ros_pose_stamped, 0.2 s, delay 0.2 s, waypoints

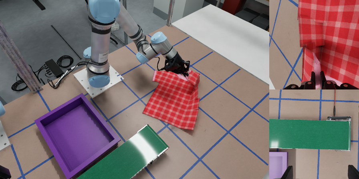R 520 -226 380, 14 -1 -99, 3 -100 2, 88. L 412 754 118, 54 37 -75, -62 -42 -66, 11. Camera 819 26 956, -48 39 -79, 63 78 0
right_pose: {position: {x: 0.5196, y: -0.2260, z: 0.3797}, orientation: {x: 0.997, y: 0.017, z: 0.071, w: 0.007}}
right_gripper: {position: 0.0876}
left_pose: {position: {x: 0.4116, y: 0.7538, z: 0.1182}, orientation: {x: -0.828, y: 0.438, z: -0.162, w: 0.311}}
left_gripper: {position: 0.0112}

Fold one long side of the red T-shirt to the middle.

right_pose: {position: {x: 0.5196, y: -0.2260, z: 0.3798}, orientation: {x: 0.997, y: 0.017, z: 0.071, w: 0.007}}
left_pose: {position: {x: 0.3745, y: 0.7320, z: 0.0484}, orientation: {x: -0.805, y: 0.401, z: -0.195, w: 0.392}}
left_gripper: {position: 0.0005}
